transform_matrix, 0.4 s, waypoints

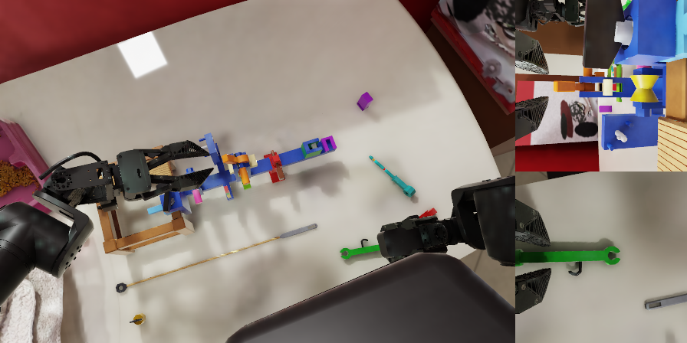R 113 -269 35, 1 24 -97, 99 -15 -2, 28. L 387 55 227, -3 -94 -33, 100 -3 -1, 29. Camera 168 29 942, 23 -8 -97, -33 -94 0
right matrix: 0.153 0.988 0.015 0.113 0.958 -0.152 0.243 -0.269 0.242 -0.023 -0.970 0.035; gripper: 0.028
left matrix: 0.000 1.000 -0.031 0.387 0.335 -0.029 -0.942 0.055 -0.942 -0.010 -0.335 0.227; gripper: 0.029

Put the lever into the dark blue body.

right matrix: 0.152 0.988 0.012 0.114 0.958 -0.150 0.245 -0.262 0.244 -0.026 -0.969 0.015
left matrix: 0.000 1.000 -0.029 0.387 0.334 -0.027 -0.942 0.056 -0.942 -0.010 -0.334 0.228; gripper: 0.030
